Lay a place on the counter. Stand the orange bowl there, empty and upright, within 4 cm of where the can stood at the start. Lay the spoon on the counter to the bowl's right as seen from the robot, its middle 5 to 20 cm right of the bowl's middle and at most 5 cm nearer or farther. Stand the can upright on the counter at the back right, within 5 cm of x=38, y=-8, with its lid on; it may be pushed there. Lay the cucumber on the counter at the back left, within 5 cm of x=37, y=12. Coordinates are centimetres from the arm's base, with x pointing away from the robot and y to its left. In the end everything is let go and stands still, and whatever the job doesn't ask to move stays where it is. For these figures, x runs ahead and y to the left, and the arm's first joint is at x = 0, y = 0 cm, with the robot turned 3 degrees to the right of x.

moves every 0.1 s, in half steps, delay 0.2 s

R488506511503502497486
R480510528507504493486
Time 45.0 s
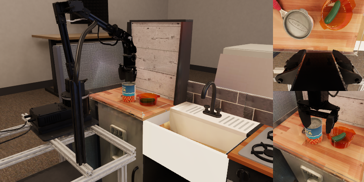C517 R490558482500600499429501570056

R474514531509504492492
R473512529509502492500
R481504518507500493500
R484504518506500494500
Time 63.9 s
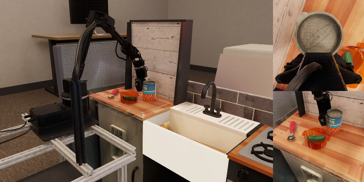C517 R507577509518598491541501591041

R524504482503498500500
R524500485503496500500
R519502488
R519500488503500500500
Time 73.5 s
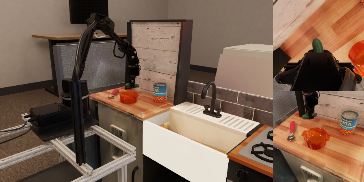C517 R495577524501600500498500600020

R503524511497480500500
R500522506500482500500
R497522503500480500500
R496520504497478500500
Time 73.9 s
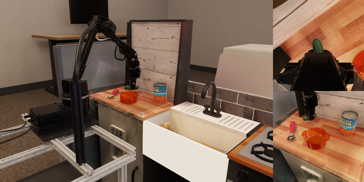C517 R495580527500600499484501599020

R497516503497486500500
R499516504500486500500
R500518503500478500500
R500518503501480499500
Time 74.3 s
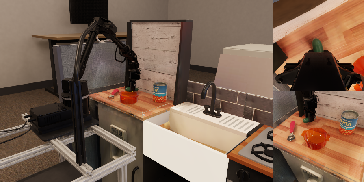C517 R495583527500600498473502596020

R500512503501492499522
R499506501500498500522
R499506501499498499514
R497508500
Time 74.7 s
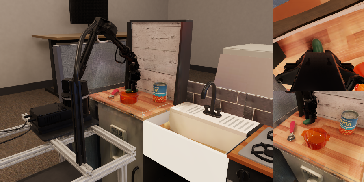C517 R495584527500600499465501594033

R499506501
R500504500
hold
hold
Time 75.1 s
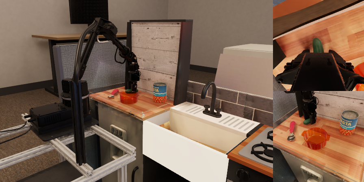C517 R494585528500600498464502593041

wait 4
R500472500
R500444500
R501426501503482500500
R501420501503466500500
R496422499501464499500
R490426496501464499500
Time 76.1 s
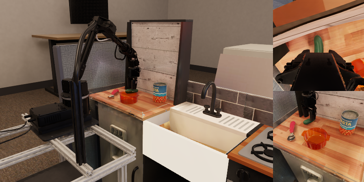C517 R494578528499600497456502590041

R473446492501462499500
R456464489501462499500
R448482486500462500500
R446492488499460501500
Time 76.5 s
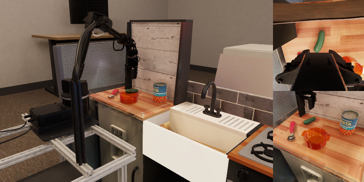C517 R492565528500600499435501576041

R452496488499460501500
R455496491500460500500
R461498491500460500500
R461502491500460500500
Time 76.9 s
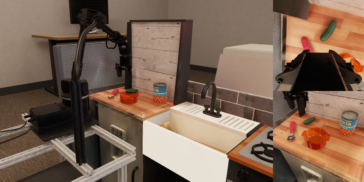C517 R483564526500600498416501555041

R468508489500464500500
R469512491500464500500
R476526492500478500500
R480534491499494501500
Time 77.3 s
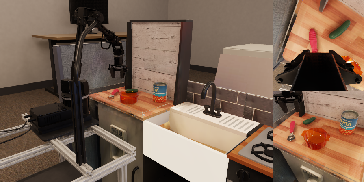C517 R476565524500600498405500530041

R487530490
R493526493
R496524496
R499520493
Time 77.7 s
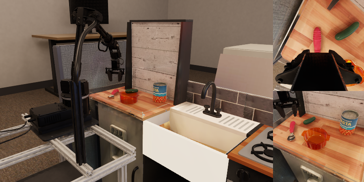C517 R473569524501600500403501524041

R497520491
R497520494
R497520494
R499520493
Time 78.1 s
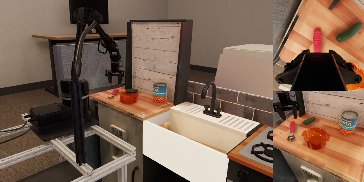C517 R473572524501600501403501524041

R499520493
R497514494
R499508496
R499504496
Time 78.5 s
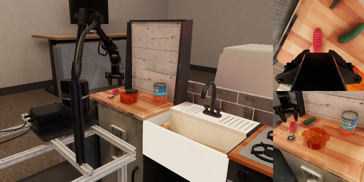C517 R473575524501600500403501523041

R499504496
R499504496
R499502496
R499502496
R499502496
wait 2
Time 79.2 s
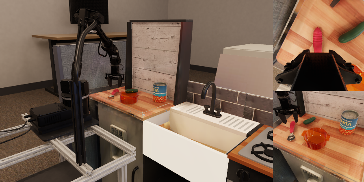C517 R473576523500600499403501523041

hold
R500512500
R500526500
R499534499
R499536496
R497532497
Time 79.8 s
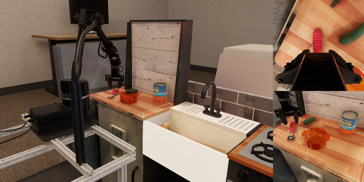C517 R473578524501600501403501523041

R497530497
R497518497499500499468
R499508496500500500468
R499502499500500500481
